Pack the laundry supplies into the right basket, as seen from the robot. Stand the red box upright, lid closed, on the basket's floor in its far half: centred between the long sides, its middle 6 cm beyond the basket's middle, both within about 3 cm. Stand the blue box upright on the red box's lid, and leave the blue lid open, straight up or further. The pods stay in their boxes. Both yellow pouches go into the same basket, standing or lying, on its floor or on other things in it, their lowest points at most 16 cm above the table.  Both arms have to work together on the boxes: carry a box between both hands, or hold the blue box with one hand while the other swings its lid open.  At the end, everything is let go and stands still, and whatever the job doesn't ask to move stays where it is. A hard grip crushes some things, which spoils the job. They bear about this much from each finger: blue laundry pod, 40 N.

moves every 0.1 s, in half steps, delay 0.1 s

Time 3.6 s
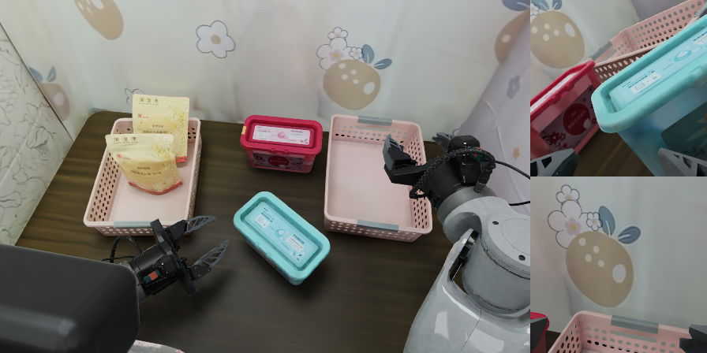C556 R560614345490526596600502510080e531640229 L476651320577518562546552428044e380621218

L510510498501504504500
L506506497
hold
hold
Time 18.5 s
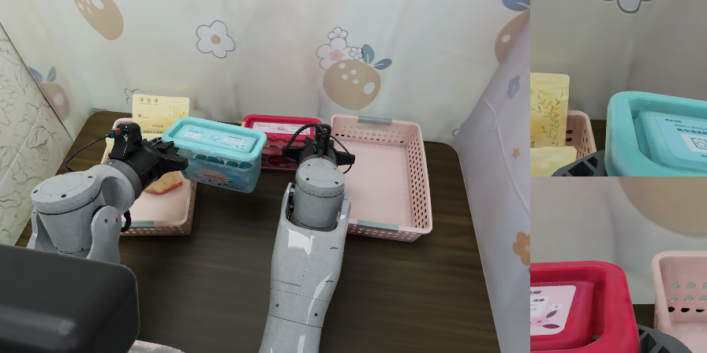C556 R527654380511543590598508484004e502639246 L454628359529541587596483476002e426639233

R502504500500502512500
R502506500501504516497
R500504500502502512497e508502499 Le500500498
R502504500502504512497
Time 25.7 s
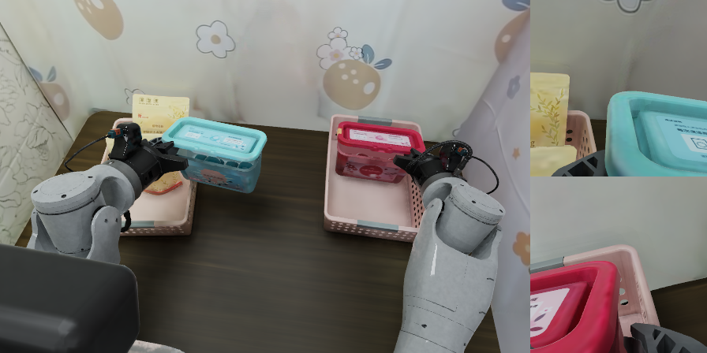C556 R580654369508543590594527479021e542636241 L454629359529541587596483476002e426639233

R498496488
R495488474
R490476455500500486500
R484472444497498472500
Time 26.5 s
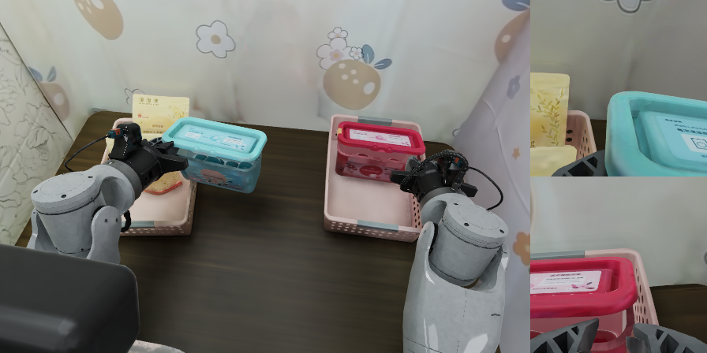C556 R576642353516543589598505481022e542636227 L454629359529541587596483476002e426639233

R481464518496496490493
R483472544500500498493
R485496553502500500491
R486518549502500500494
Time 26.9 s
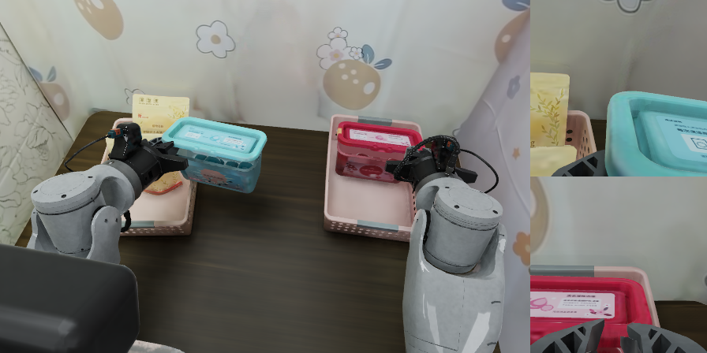C556 R573637358516543589598500482015e545635229 L454629359529541587596483476002e426639233

R491522530e509496519
R496522511e512496500
R502530500
R499536496
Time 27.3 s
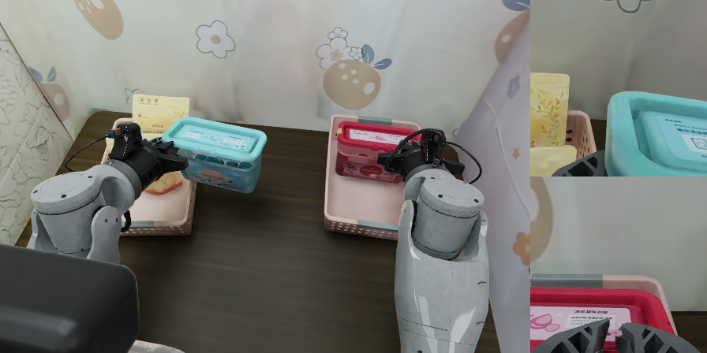C556 R572641363517542589598500482010e545635232 L454629359529541587596483476002e426639233

R499530496
R497524496
R497522496
R497522496
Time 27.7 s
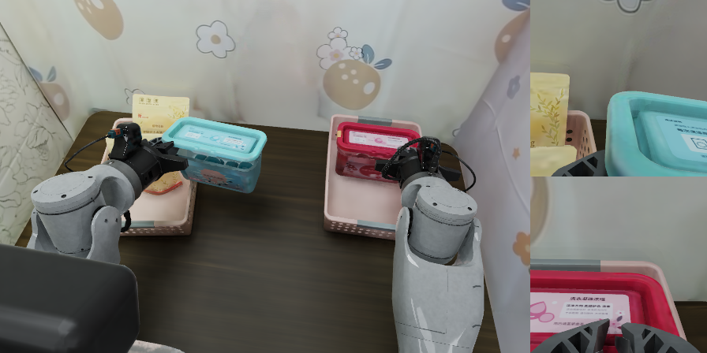C556 R572645363517542589598500481010e545635231 L454629359529541587596483476002e426639233

R497520496
R497518496
R498516498
R498516498e507496495
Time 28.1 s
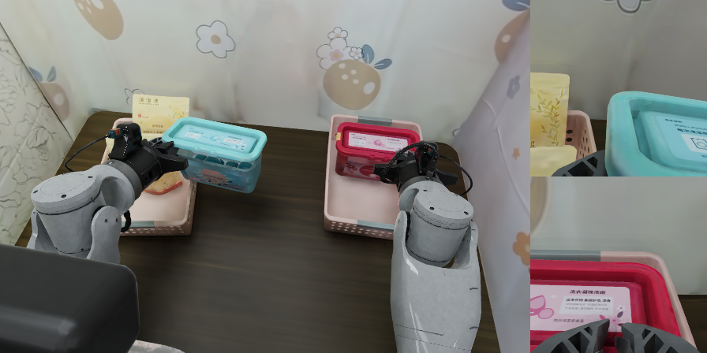C556 R572648363517543589598500482010e545635230 L454629359529541587596483476002e426639233

R498512498e509496494
R502508498
R500506498
R500504498
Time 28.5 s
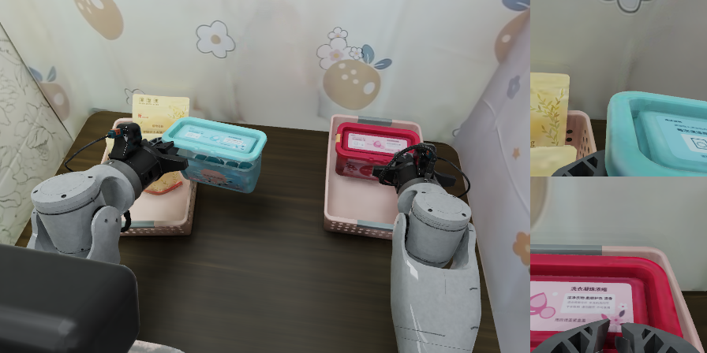C556 R571649362517543589598500482010e546635229 L454629359529541587596483476002e426639233

R500504498
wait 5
Re502500500 Le494500499
R499492496 L512500512504500497498
R499482492 L523500524506502497498
R500456486 L536500534505502495498
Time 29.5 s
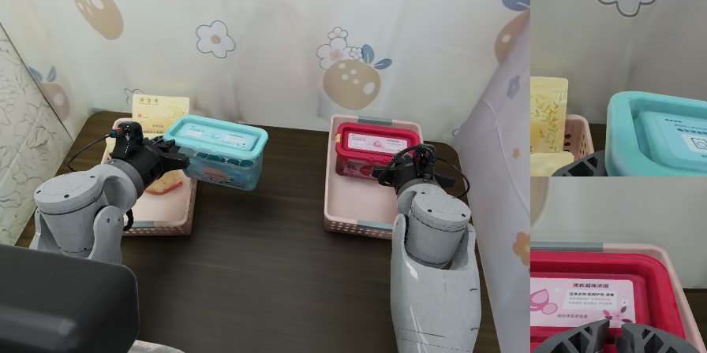C556 R571649362516543589598500482010e546634229 L455628361529539587596483476002e426639234

R499438480 L544498543507502493498
R502454487e509496494 L529498527505502495498e495506527
R478488490510498498500 L530500529504502497498e493506532
R455510486516496499500 L540500544506504497498
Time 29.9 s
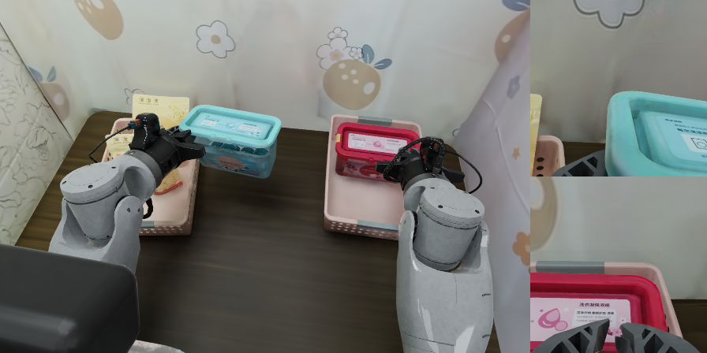C556 R570640359517542589598500482010e546634226 L462628368531535588595480474002e428640240

R433522477516494501500 L544498545505504495498
R431522476514496502500 L537500538505502495498
R429520476514496502500 L535500535505500495498
R427514478513496502504 L532506533
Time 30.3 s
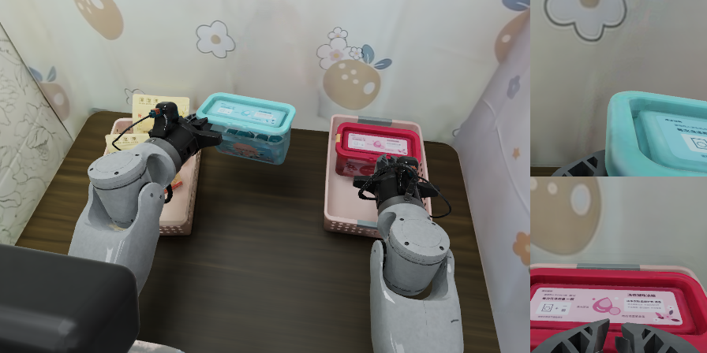C556 R558643355514530594599502485010e540635218 L469628376534530589594479472002e430641247

R455510486e480500479 L520504519e488504526
R455504488504498501500 L520504521e486504527
R443498486508500499500 L528504530504500499498
R424500485504498501509 L530514531502500498498
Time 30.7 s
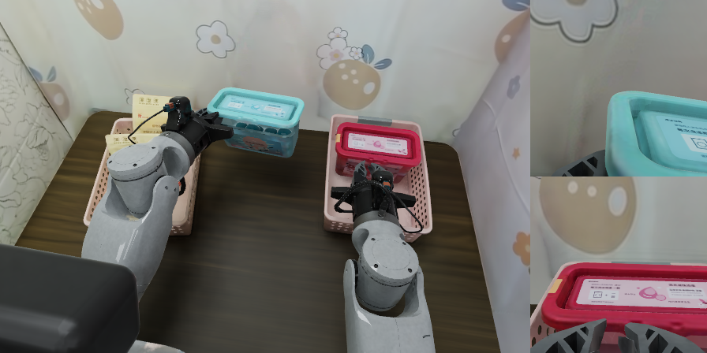C556 R547644352513524596599502486014e535635212 L474629381534529590593478472002e431641252

R423494487502498502509 L523528526498498500498
R425488491502500502505 L519530527496496503498
R426486495498500502510 L509536515495494505498
R427480499494500501510 L499538504493492505498
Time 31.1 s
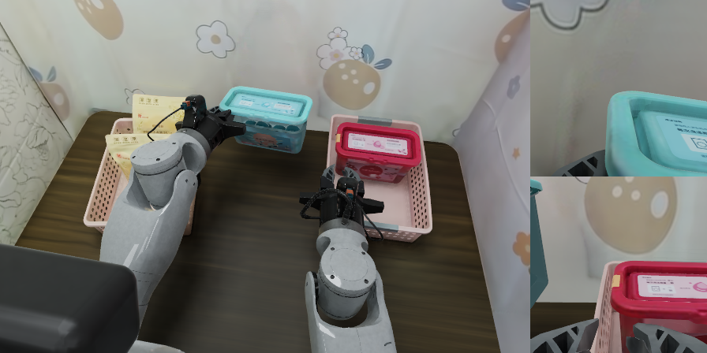C556 R533643350513524596599502486025e529636209 L478634386532530590594478474002e433640256

R456480502496500503505e480508512 L498526498492494503498e483504507
R456478506498500502500 L498526498492496503498e481504509
R472486503 L498516500
R463478511496502501506 L498516498496498503498
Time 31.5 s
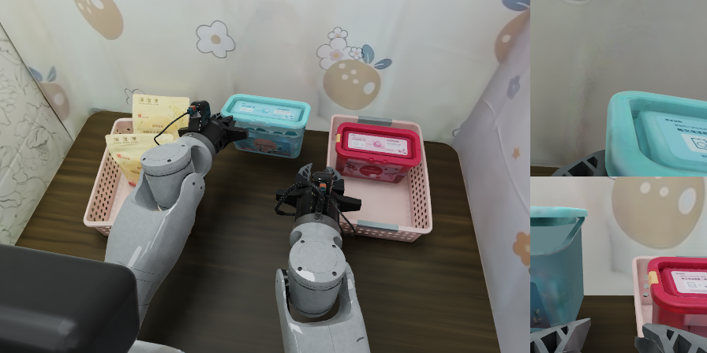C556 R523641349514528595599502485032e524637212 L477640387527535590596480479002e432640257

R466480514490504500506 L495516497496496503498
R461472519492502503500 L495518497494496503498
R472476515496502501500 L497516496494496503498
R476480512498502500500 L498510498e489502504
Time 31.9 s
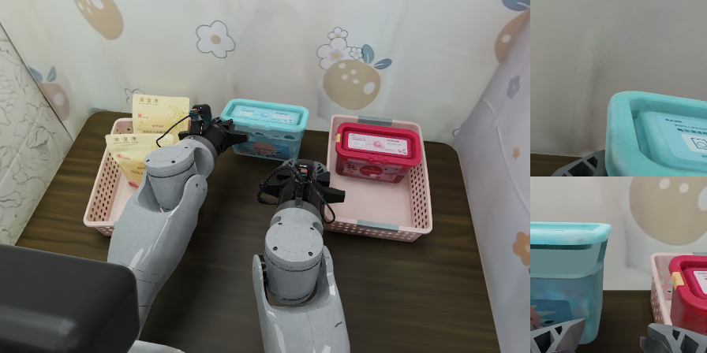C556 R516639351516534593599501483037e518639217 L476643386524538589597481482002e432640257

R481484509496500501500 L498508498e485502507
R488490512496500501500 L498506500499500504498
R495492515498502500500 L498506500
R497496515498502500500 L498504500498498502498
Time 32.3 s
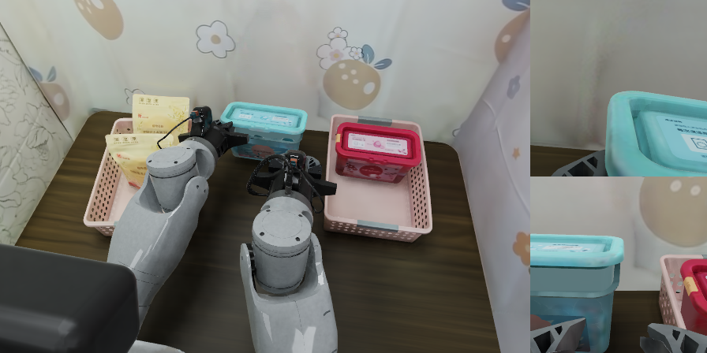C556 R513637353516538591598500482037e515640222 L476644386523539589597482483002e431640257

R497494515496502501500 L498506500
R497494515 L500506500
R496494513498500500500 L500504500498498500498
R499498506
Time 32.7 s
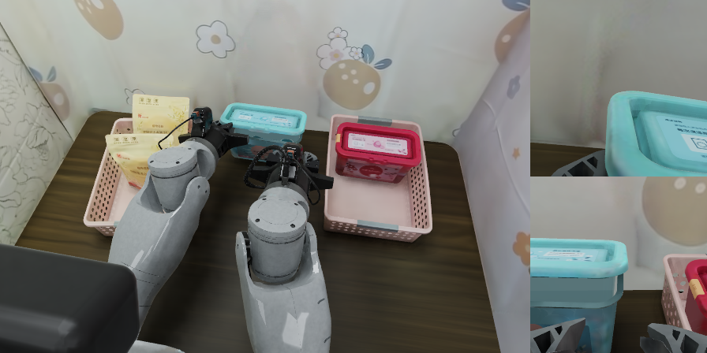C556 R512637355517540590598500481037e513641226 L476645386522540589597483484002e432640257

R501494504 Le491502506
R500496502 Le489502506
R500496502
R500496502
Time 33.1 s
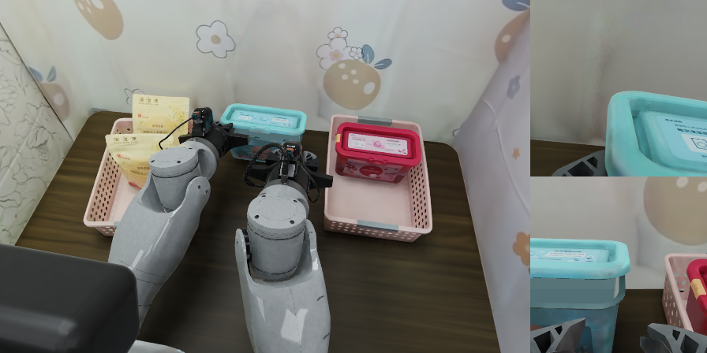C556 R512637356517541590598500481037e513641227 L476646386521541589597483485002e431640258

hold
hold
hold
hold
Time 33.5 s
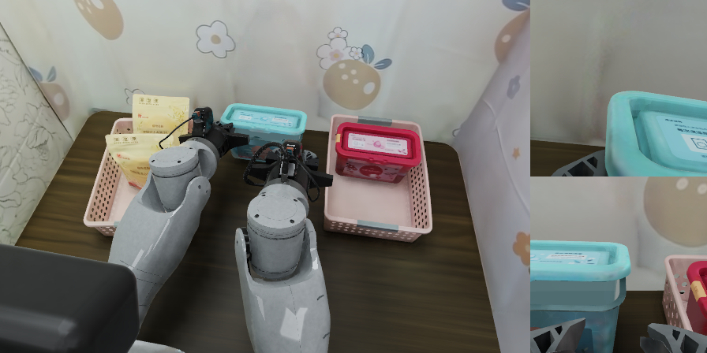C556 R512637356517541590598500481037e512641227 L476646386521541589597483485002e431640258

hold
hold
R502502514
R505504528498502498500
R506504533
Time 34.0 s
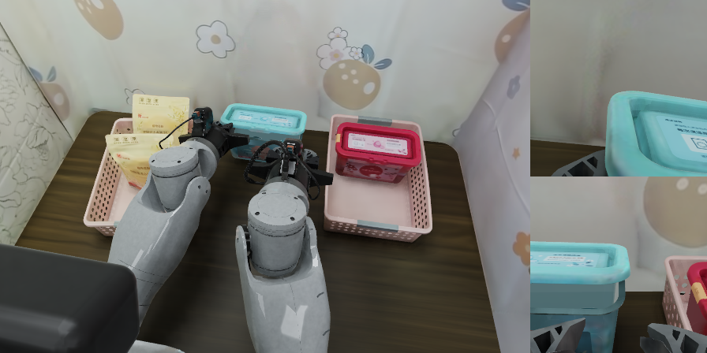C556 R513637357517541589598500481037e512641229 L476646386521541589597483485002e431640258

R506502535498502498500
R508504543
R509504551
R510494545
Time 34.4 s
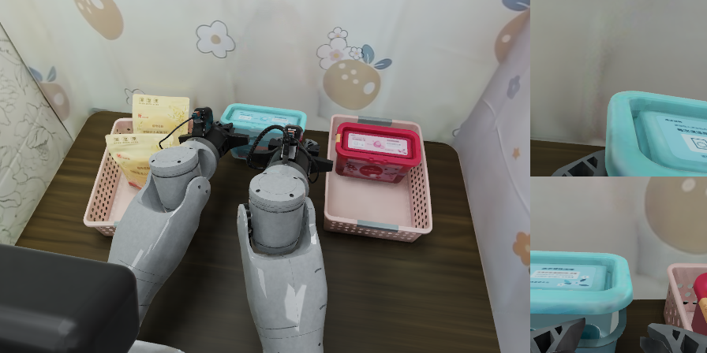C556 R514638365519543589598498480037e512641237 L476646386521541589597483485002e431640258

R509482537
R505464530
R503454526
R505446540
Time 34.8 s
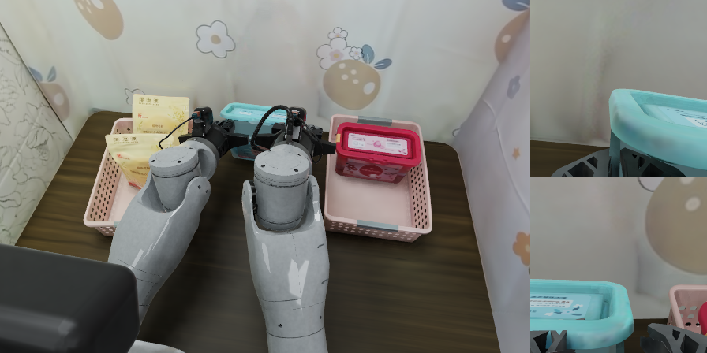C556 R515634372519543588598498480037e512640246 L476646386521541589597483485002e431640258

R509446551
R513454561
R514464567
R509480541
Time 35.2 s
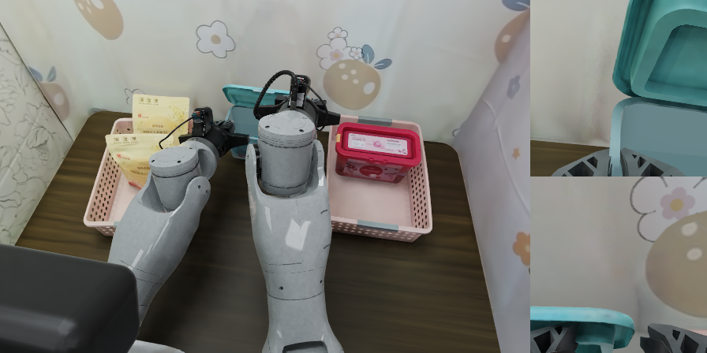C556 R518625384519543588598498480037e511637259 L476646386521541589597483485002e431640258

R509490537
R508498547
R510498547
R509500537e519486527
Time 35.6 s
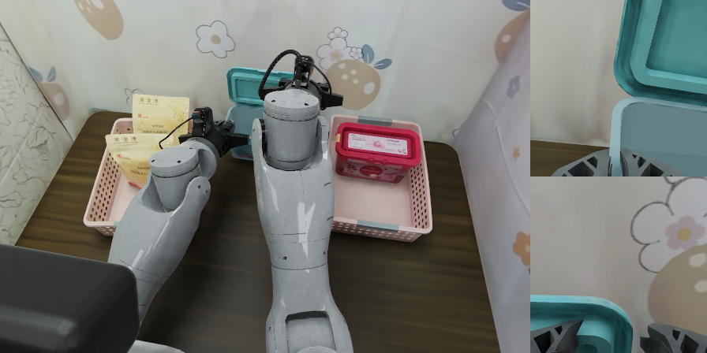C556 R519623391519543589598498480037e513634266 L476646386521541589597483485002e431640258

R501510504e516502499
R497514474
R490536457
R491554451
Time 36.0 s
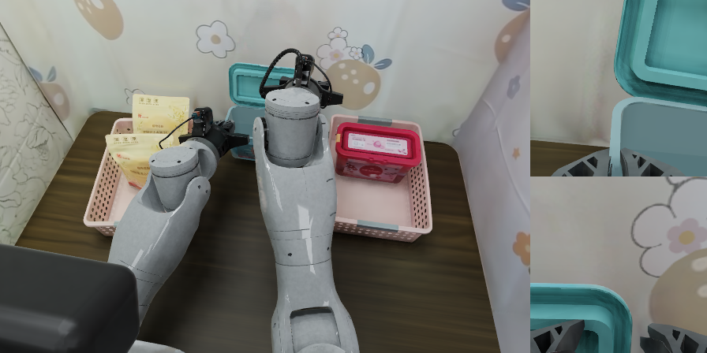C556 R519625391519542589598499480037e514634265 L476646386521541589597483485002e431640258

R495550460
R494552468501502504500
R495552474501502506500
R495556474499502506500
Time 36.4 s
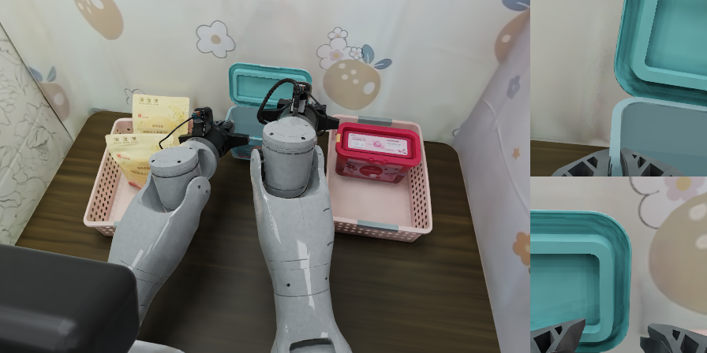C556 R518634384519541589598501479037e514638256 L476646386521541589597483485002e431640258

R497536482
R498532488499500504500e513504481
R499528494e514504487
R501528496
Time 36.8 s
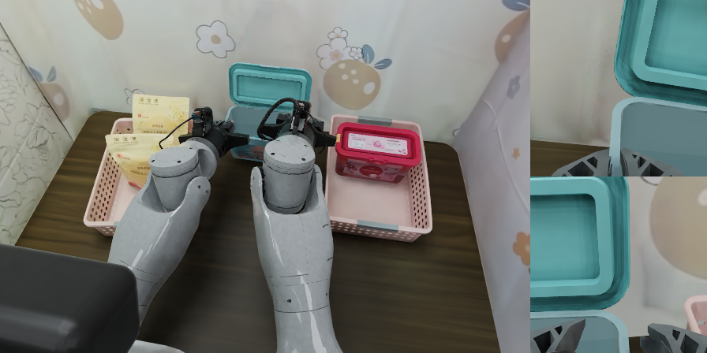C556 R517641381518541589597505478037e514640251 L476646386521541589597483485002e431640258

R497526494498500502500
R499522496
R499516496
R500516498500500502493
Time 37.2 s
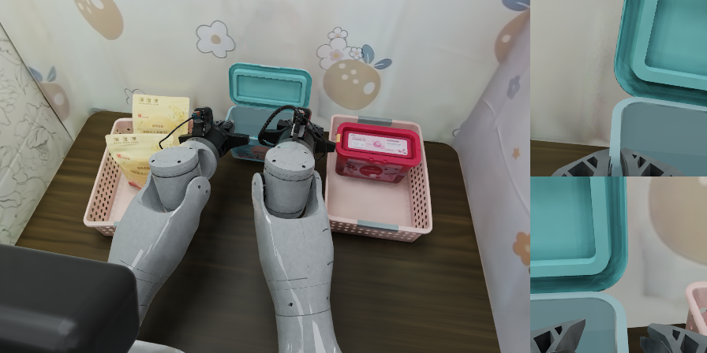C556 R517644381518542589597506478037e515640249 L476646386521541589597483485002e431640258

R500516498501500504493
R501520496
R502514498500500502500
R502512498501502508469
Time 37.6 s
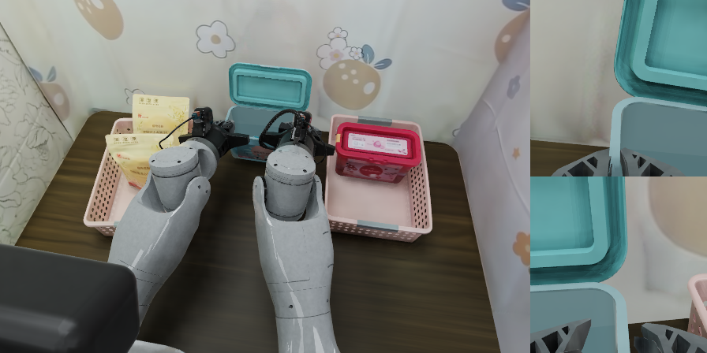C556 R517646381517541589597508478031e514640248 L476646386521541589597483485002e431640258

R502510498500502512469
R500508498500502514484
R500504498502504514500
R500502498501502508500
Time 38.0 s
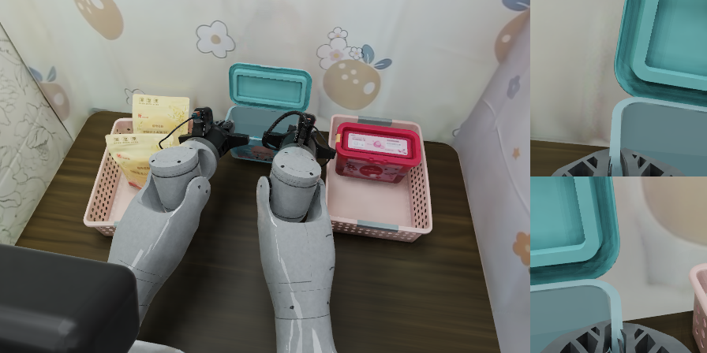C556 R517647381515542589596516476004e513640248 L476646386521541589597483485002e431640258

hold
hold
hold
R510486498 L512488498
R522474498 L522476496
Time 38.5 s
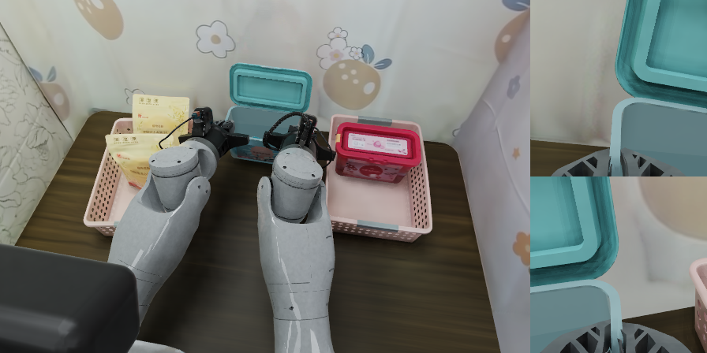C556 R518647380514543589595518476004e513640247 L476645386521541589597483485002e432640258

R536456498 L536458498
R526468499e511500506 L526468499e505496517
R529462501 L530462499
R518476501e511498506 L520476499e501498516
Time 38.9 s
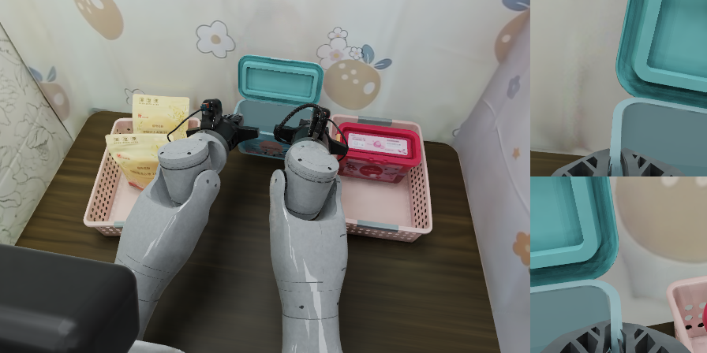C556 R523642380514543589595519476004e515640248 L481640385521541589597483485003e434639261

R531460501 L530462499
R520476499e513498506 L520476499e501496518
R530462499 L530464499
R538456497 L540456497
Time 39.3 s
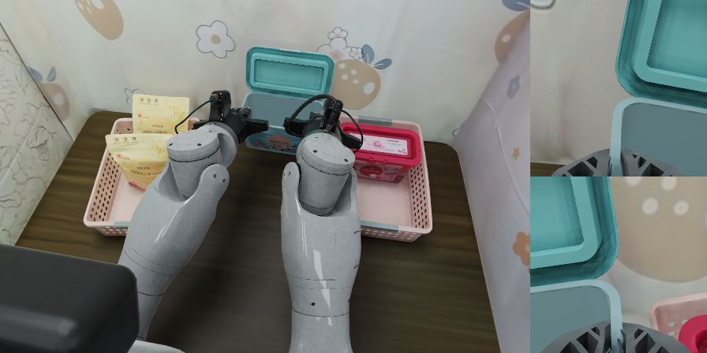C556 R528636379514543589595519476004e517640250 L486634385521541589597483485003e436638264

R531462501e519496513 L530464499e512492522
R529464501 L528466499
R528466499 L530468497
R530462499 L532464498
